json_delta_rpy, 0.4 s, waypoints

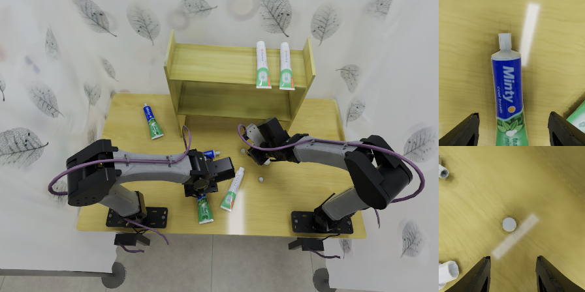R 254 -84 64, 36 38 -85, 73 -69 0, 35. L 102 100 79, 17 2 -98, 19 -98 1, 53. Camera -177 41 924, 46 0 -89, 3 -100 1

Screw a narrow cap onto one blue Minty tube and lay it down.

{"right": {"position": {"x": 7.2, "y": 12.4, "z": 9.6}, "rotation": {"roll": 2.3, "pitch": -1.5, "yaw": 1.0}}, "left": {"position": {"x": -0.9, "y": 5.8, "z": -3.2}, "rotation": {"roll": 1.1, "pitch": -0.6, "yaw": 1.9}, "grip": 0.58}}
